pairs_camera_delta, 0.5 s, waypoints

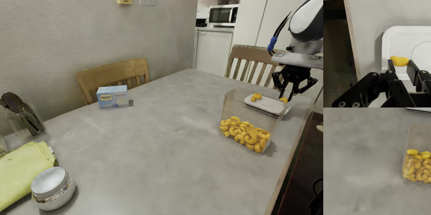R 485 -42 625, 4 86 50, -64 -37 68, 25. Camera 374, -2 -86 -51

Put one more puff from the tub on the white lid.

position x=+0 y=+16 z=+23 rotation rx=+0.8 ry=-1.1 rz=+0.5 grip=+1
